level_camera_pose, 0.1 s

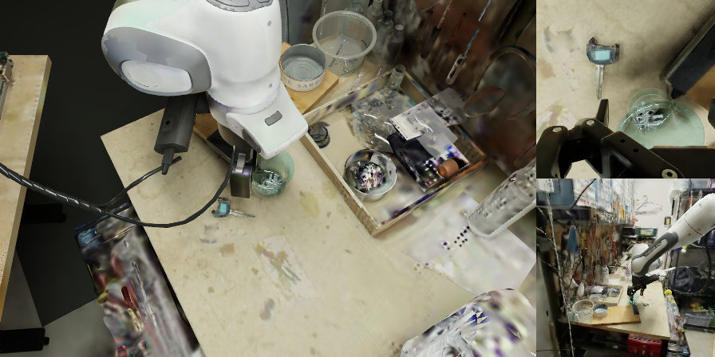R -22 616 330, 1 100 0, 13 0 99, 89. Camera 673, 1 89 45, 100 -1 0
R494654333501600500513500599089

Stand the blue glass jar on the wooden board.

R499656332501600500513500599089
